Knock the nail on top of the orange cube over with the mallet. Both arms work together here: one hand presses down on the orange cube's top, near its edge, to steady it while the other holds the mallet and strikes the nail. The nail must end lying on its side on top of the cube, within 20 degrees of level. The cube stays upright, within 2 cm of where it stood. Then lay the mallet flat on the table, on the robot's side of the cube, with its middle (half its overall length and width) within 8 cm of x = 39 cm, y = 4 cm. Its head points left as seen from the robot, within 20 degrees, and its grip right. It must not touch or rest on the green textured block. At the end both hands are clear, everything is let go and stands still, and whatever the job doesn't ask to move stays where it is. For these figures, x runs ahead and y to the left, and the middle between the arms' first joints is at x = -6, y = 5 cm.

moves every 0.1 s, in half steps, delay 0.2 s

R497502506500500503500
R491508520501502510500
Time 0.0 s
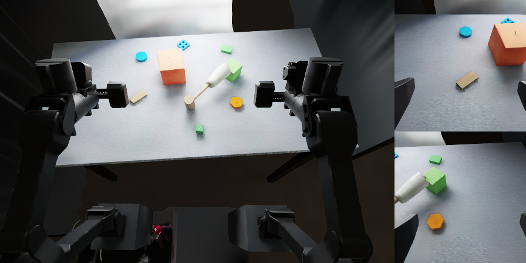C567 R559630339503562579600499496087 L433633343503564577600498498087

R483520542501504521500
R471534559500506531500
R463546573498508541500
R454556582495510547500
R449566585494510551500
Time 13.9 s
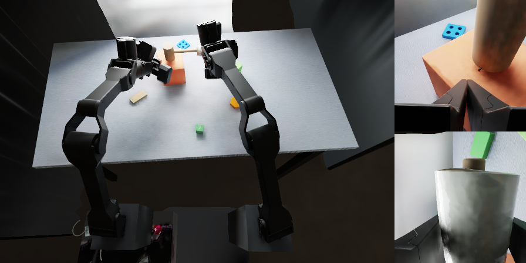C567 R512667406506562579504579438044 L465675399544556570585501447000

R511480497 L499504496493500501500
R516476496501500501490 L499496499493500501500
R516474496 L497492500
R514476494503500500490 L497484503
R514476494 L497480503
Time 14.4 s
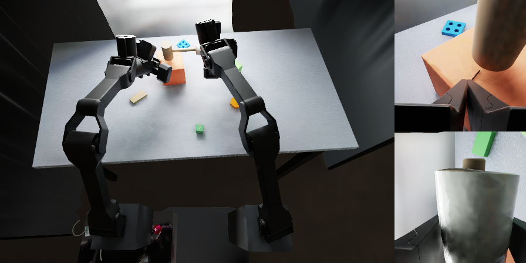C567 R515663406506561579503579439044 L465675399543560567585499447000

R514476494503500500490 L499474504
R514478494 L497472506
R513486490 L493478499
R510492485497500500490 L487484493
R510496482 L485490490
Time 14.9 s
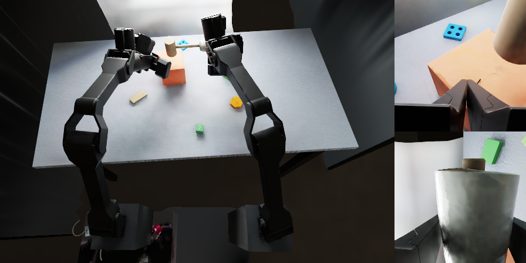C567 R518657404506559580503580440044 L464669400542561567585499447000

R509494483497500500490 L486492491
R509494486496500501490 L489492491
R506498489 L490492493
R506498489497500500490 L490494493
R506498489 L490496493
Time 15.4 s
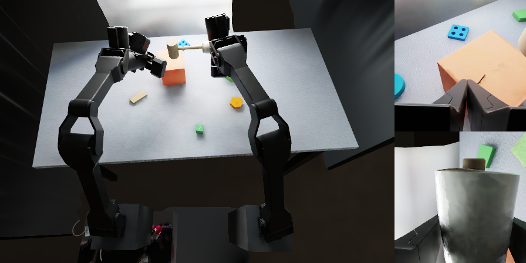C567 R520656401506562578503578438044 L461667398542561567585499447000

R507500490497500500490 L492496494
R503498492 L494496494
R503496492497500500490 L494496494
R503498492 L493496496
R506498492 L493496496
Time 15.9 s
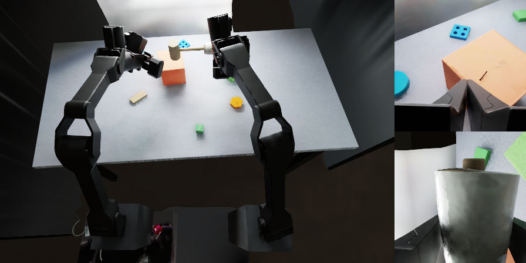C567 R521655398506563577503577436044 L459665397542561567585499447000

R506500492497500500490 L493496496
R506498492 L494494494
R504496493 L494496494
R503496492497500500490 L492496494
R506498492 L492498494
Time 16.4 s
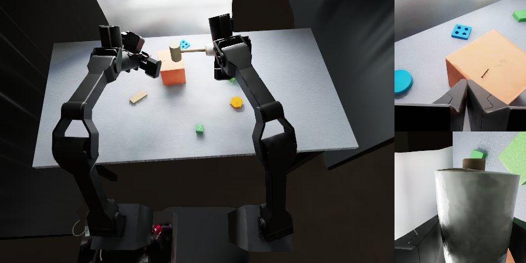C567 R523654396506564576503576435044 L457664396542561567585499447000

R504498493 L493498496
R501500496 L497498497
hold
hold
hold
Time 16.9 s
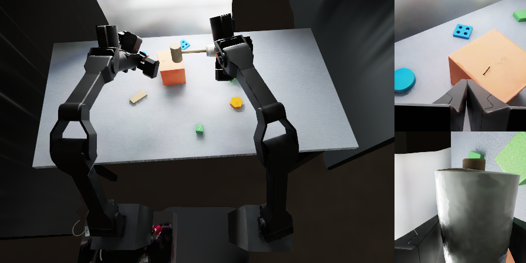C567 R523654395506565575504575434044 L456663395542561567585499447000

hold
R497508497496500501490
R490528484486498503490
R480560466470496504490
R472586446456496507490
R471598428446498508490
R471600414441500508490
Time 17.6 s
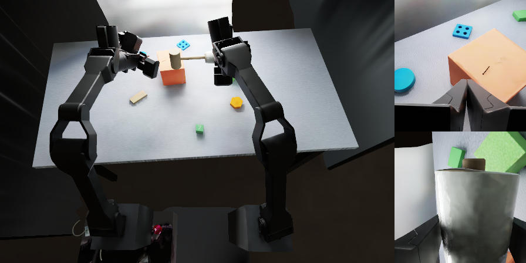C567 R520664389503578562503562422044 L456663395543561566585499447000

R475592401439504507490
R480580394439506504490
R482562397443508502490
R488546408450508501490
R491530428460508500490
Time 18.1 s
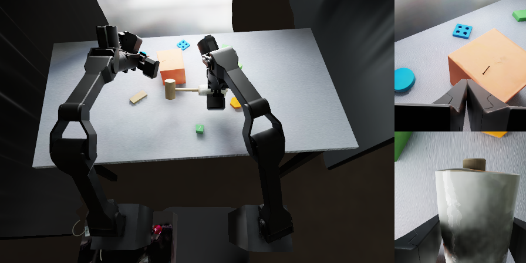C567 R514686362501599512496512401044 L456663395543561566585499447000

R495514458477506500490
R497504483492502500490
hold
hold
hold
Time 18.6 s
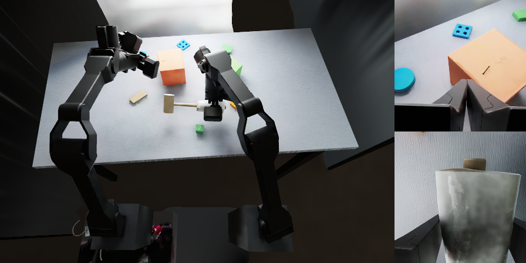C567 R514688354501600498493498400044 L456663395543561566585499447000

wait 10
R500512500494500500490 L499494490500498500519
R500524500490500501490 L499490479499498501519
R501530499487500501490 L499484473497498500515
R499528499487498501490 L499486473496496501500
R499528499487498501490 L500486475
R499524499490500501490 L499490479
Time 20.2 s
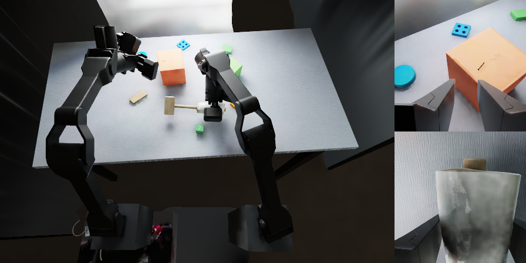C567 R514694354501599490493490401044 L455660390542562566585498448017

R500508503497500500518 L499488479499498501509
R499494507503500500518 L497486477496496501509
R500492506503500500517 L497492483
R501492513508500500511 L500492483497498500508
R501488524516500499510 L499488479499498501509
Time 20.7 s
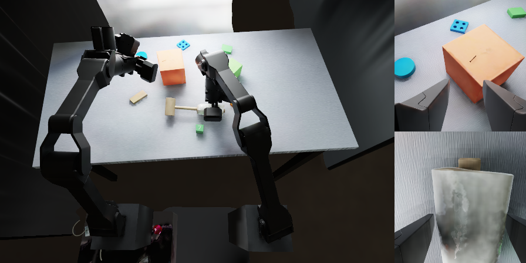C567 R513696355500599487493487401061 L455657385539565566587499450026

R503488525517500497505 L497486477
R501482516514500497500 L497488477497498500524
R500476506511500500500 L499488476497498500528
R499470504511498500500 L499486473497498500514
R500470503510498499500 L497486475496498501500
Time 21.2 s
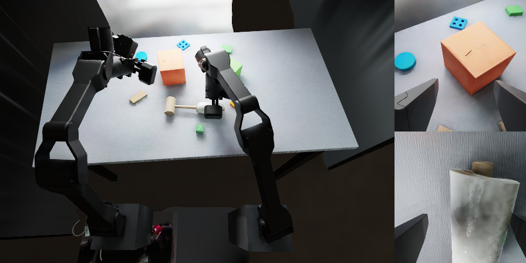C567 R514692358501600498494498400070 L455654380538566565587498451065

R500470503510500499500 L497486475
R500470503510500499500 L500484475499496501500
R500472503510500499500 L499484476499496501500
R500474503510500499500 L499488476
R501476501508500500500 L496490479496498501526
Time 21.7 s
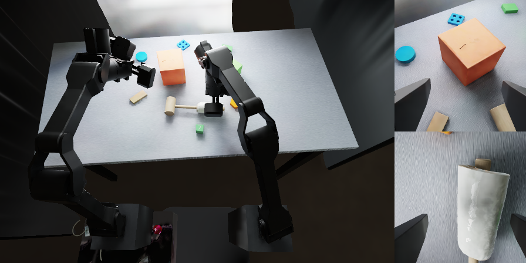C567 R514685359502600507494507400070 L454650373536567565588498453060

R504480499508500500500 L499490482496498501526
R503480497508500500500 L499488484499498501514
R504484496506500500500 L499490484
R503484497504500499500 L499494487499498501500
R503488497504500499500 L499494487
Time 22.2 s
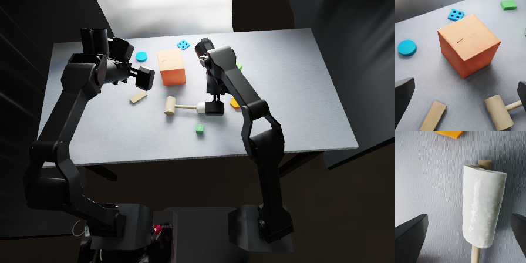C567 R515679359502599514494514401070 L454647369534569564589499454087

R504488499 L500494489
R503490497506500500500 L499494490
R501490499 L497494491499498499500
R501490499 L497496491
R501490499503500500500 L500496492
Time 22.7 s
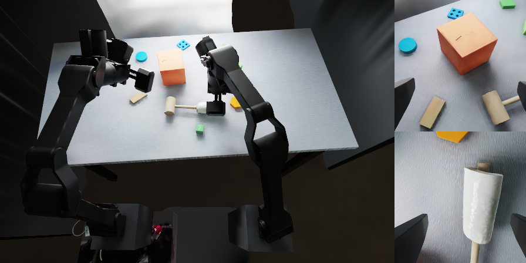C567 R516676359502598518494518402070 L454645366533570564589498455087

R503490500506500500500 L500496492
R501492499 L500496492499500501500
R501490499 L499494493
R501490499504500499500 L500494492
R501490499 L500496492497498500500
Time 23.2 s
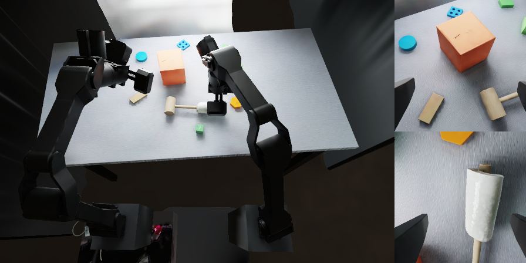C567 R516674358502598520494520402070 L454644364533570563589498455087

R501492499504500499500 L499494493
R503490497 L499494493
R503492497503500500500 L499496496
hold
hold
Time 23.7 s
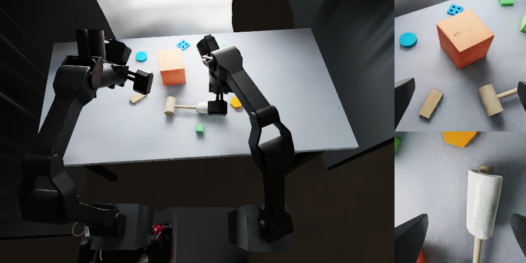C567 R517672358503597523494523403070 L453643362532571563590498456087

hold
hold
hold
hold
hold
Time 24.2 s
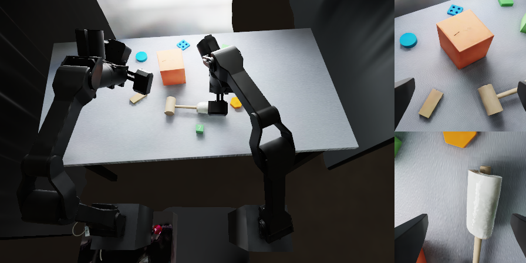C567 R517672358503597523494523403070 L453643362532571563590498456087

hold
hold
hold
hold
hold
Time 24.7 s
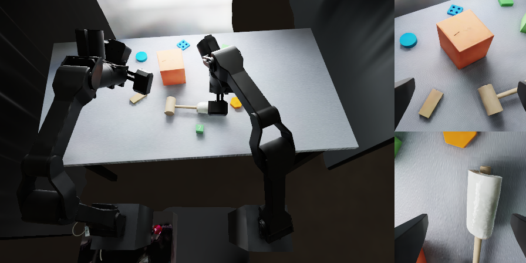C567 R517672358503597523494523403070 L453643362532571563590498456087

hold
hold
hold
hold
